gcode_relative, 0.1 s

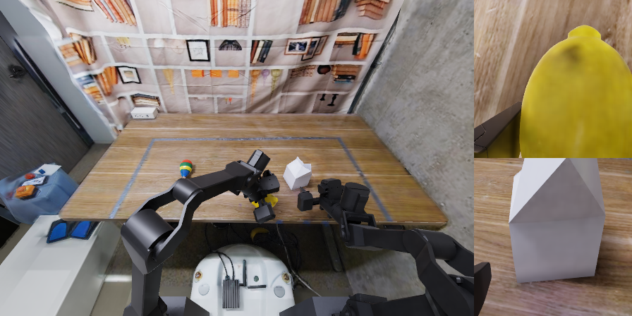R 384 -250 83, 90 18 -40, 19 -98 -1, 86. L 346 -68 54, 16 -45 -88, -97 -22 -7, 51. Camera -3 30 641, 70 1 -72, 0 -100 -1

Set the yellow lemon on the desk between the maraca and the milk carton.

T1 G91 G1 X0.0 Y0.0 Z0.0 A0.0 B0.0 C0.0 S86.0
T2 G91 G1 X0.2 Y-0.2 Z0.8 A0.0 B0.0 C0.0 S34.6
